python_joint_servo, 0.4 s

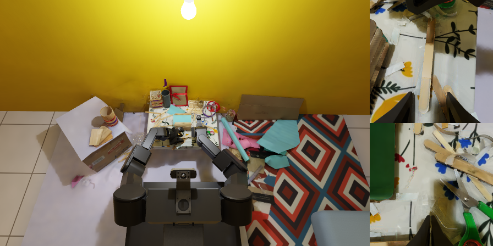R joints -36 13 50 -75 -34 -39 65, 531 -97 32, 43 3 -90, 5 -100 0, 1. L joints 38 -11 -34 51 14 -60 -26, 491 12 14, 12 -72 -68, -98 -18 2, 37. Camera -115 -2 1321, 49 0 -87, 0 -100 1
right.servo_j([-0.623, 0.231, 0.881, -1.308, -0.602, -0.686, 1.137])
right.gripper.move(0.001)
left.servo_j([0.660, -0.187, -0.599, 0.898, 0.250, -1.052, -0.459])
left.gripper.move(0.037)

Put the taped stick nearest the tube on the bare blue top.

right.gripper.move(0.000)
left.servo_j([0.675, -0.176, -0.599, 0.914, 0.251, -1.058, -0.456])
left.gripper.move(0.038)
